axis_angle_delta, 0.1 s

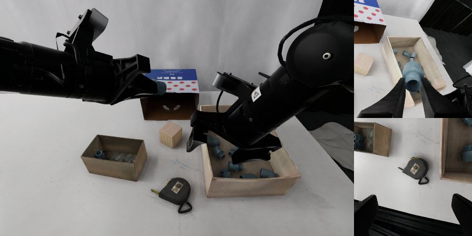R 199 -97 211, 19 40 -90, 2 -92 -40, 95. L 257 32 315, 59 -64 -50, -38 -76 53, 19. Camera -33 -29 482, 77 1 -63, 1 -100 -1

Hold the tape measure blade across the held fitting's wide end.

right position: 0.2 1.9 -3.9; rotation: -0.44 -0.19 0.88 32.1; gripper: 9.6
left position: -0.3 0.8 0.8; rotation: -0.72 0.55 0.43 3.8; gripper: 0.0
